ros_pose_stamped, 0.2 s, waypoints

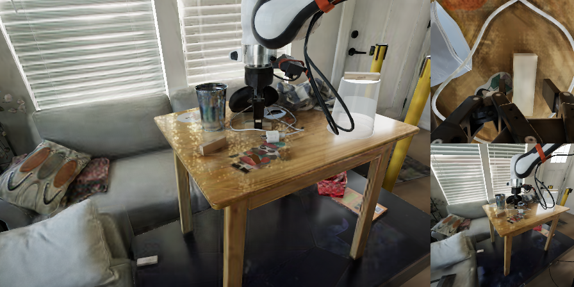R 591 113 17, 0 0 -100, -69 72 0, 47. Camera 147 599 310, 71 -52 -48, -62 -78 -7
pose: {position: {x: 0.5910, y: 0.1130, z: 0.0174}, orientation: {x: -0.374, y: 0.927, z: -0.001, w: 0.001}}
gripper: {position: 0.0467}

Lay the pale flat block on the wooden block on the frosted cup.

pose: {position: {x: 0.5910, y: 0.1132, z: 0.0170}, orientation: {x: -0.374, y: 0.927, z: -0.001, w: 0.000}}
gripper: {position: 0.0072}
